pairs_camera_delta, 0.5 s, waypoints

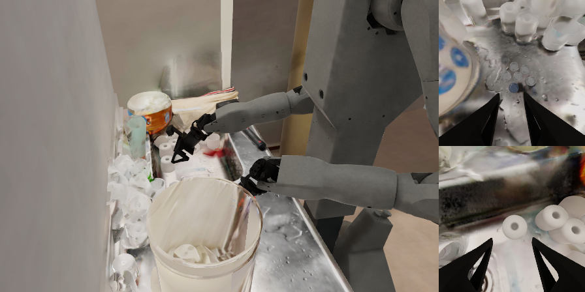R -185 40 1382, -66 60 45, 5 -57 82, 72. L -11 215 978, -66 68 33, -17 -56 81, 43. Base. Camera 909, 0 -81 -58

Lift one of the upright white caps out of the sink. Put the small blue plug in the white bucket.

R: position x=-17 y=+24 z=+25 rotation rx=+0.2 ry=+0.1 rz=+0.3 grip=+1 | L: position x=-15 y=+18 z=+14 rotation rx=-0.1 ry=+0.1 rz=-0.4 grip=+1 | base forward=+0 left=+0 turn_left=+0.0
